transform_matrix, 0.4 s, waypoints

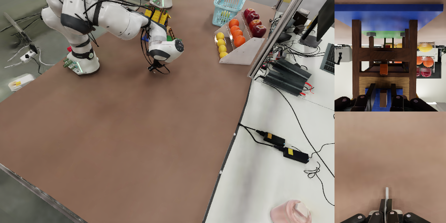R 361 -332 15, -57 12 -81, 21 98 0, 4. L 117 8 120, 99 7 -10, -7 100 0, 27. Camera 861 -1141 862, -23 53 -82, 88 47 6
right matrix: -0.797 0.209 -0.567 0.361 0.168 0.978 0.125 -0.332 0.581 0.004 -0.814 0.015; gripper: 0.004
left matrix: -0.102 -0.069 0.992 0.117 -0.005 0.998 0.069 0.008 -0.995 0.002 -0.102 0.120; gripper: 0.027

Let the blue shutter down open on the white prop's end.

right matrix: -0.797 0.209 -0.567 0.361 0.168 0.978 0.124 -0.332 0.581 0.004 -0.814 0.015; gripper: 0.000
left matrix: -0.103 -0.070 0.992 0.117 -0.004 0.998 0.070 0.009 -0.995 0.003 -0.103 0.119; gripper: 0.000
